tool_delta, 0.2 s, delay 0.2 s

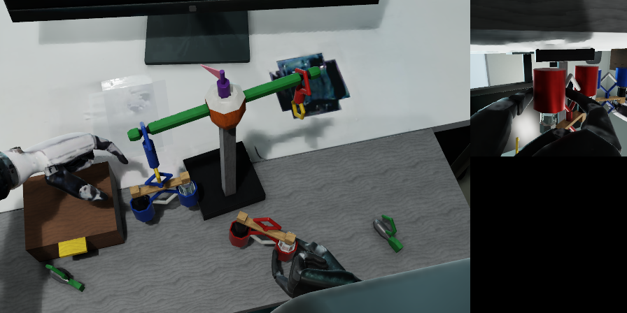R 87 817 270, -46 22 86, -89 -2 -46, 33, tips 3 85 174, 5 142 186, -7 91 119, -27 92 121, -46 95 119. L -196 726 354, 67 69 -28, 39 -1 92, 58, tips 13 92 166, 16 172 169, 22 103 108, 41 105 108, 58 110 104. Camera 868, 0 88 48, 100 0 0

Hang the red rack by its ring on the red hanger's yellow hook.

R459396551495500484489t500500500 L500500500500500500506t500501500i500500500
